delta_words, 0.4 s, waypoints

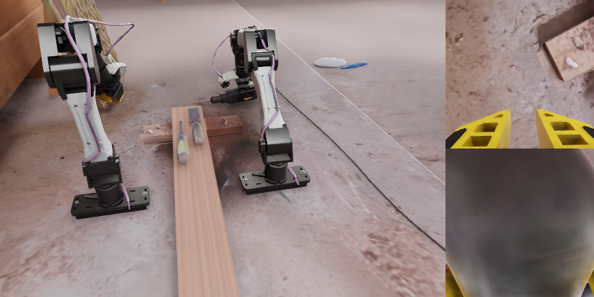R 86 579 1231, 7 98 19, -22 -17 96, 85. L -355 465 929, 9 93 34, 97 -1 -24, 20. Camera 632, 0 58 82, 100 0 0

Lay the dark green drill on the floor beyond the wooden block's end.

R left 20 down 11 away 18 tipaway 2 ccw 4 tipleft 6 close 41 L right 0 tipaway 0 open 1
